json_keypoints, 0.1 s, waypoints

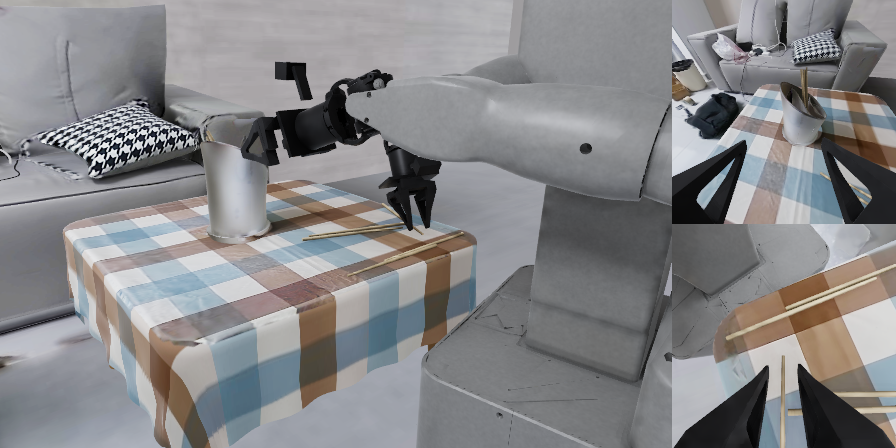R 324 -4 19, -44 24 -86, 56 83 -5, 34. L 450 259 188, 93 3 -37, 2 -100 -3, 89. Camera -115 792 329, 59 -74 -33, -78 -63 0
{"right": {"points": [377.9, -33.7, 121.9, 309.5, -26.5, 20.0, 339.5, 17.9, 17.1]}, "left": {"points": [338.2, 254.6, 232.2, 451.0, 204.1, 186.3, 448.3, 313.2, 189.4]}}

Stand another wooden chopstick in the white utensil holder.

{"right": {"points": [377.7, -33.8, 114.4, 318.6, -12.9, 11.6, 329.7, 3.7, 10.5]}}
